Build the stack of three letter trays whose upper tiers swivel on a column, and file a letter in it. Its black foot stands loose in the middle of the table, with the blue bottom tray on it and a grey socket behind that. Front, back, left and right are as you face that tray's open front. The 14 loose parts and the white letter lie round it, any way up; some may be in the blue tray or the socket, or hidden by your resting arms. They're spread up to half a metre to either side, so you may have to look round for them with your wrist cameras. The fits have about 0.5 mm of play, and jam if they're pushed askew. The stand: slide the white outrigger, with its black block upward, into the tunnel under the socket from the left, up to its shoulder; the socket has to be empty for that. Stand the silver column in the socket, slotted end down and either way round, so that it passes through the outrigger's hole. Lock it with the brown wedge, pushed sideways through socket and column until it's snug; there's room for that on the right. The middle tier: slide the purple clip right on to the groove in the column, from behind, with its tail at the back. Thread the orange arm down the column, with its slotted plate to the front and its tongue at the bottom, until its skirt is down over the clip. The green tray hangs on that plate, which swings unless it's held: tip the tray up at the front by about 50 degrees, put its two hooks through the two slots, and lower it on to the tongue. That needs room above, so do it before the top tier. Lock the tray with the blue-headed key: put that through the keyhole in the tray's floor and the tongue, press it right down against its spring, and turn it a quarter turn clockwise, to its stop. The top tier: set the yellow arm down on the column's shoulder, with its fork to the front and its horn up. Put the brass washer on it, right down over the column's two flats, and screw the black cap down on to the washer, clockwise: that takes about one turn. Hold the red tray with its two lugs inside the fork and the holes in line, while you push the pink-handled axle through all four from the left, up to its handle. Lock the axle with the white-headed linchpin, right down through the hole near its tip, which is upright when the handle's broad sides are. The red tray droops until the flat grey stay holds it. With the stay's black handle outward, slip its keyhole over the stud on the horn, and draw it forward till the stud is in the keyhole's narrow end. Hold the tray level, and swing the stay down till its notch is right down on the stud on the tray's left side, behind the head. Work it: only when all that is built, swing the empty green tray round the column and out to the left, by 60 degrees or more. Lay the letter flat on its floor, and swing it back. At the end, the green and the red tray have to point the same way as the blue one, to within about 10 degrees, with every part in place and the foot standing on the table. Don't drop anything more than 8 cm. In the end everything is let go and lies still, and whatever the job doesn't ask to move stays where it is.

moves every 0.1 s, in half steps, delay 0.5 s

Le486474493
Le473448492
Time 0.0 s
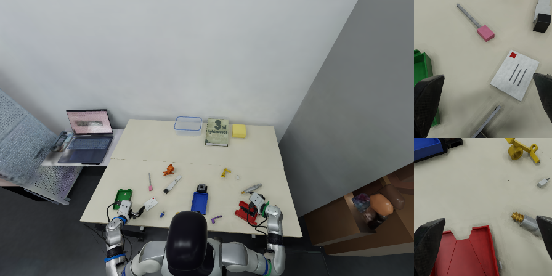C552 R547734326438556555563494578082e563708256 L402738323522555580595506469081e413708244

hold
L506498504504500494500
L502498504
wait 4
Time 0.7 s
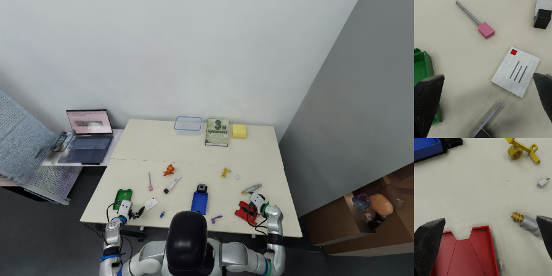C552 R547734326438556555563494578082e563708256 L402738322522557579595507469081e410703243

hold
L523460508506486498500
L545420515516474497500
L567392521522466496500
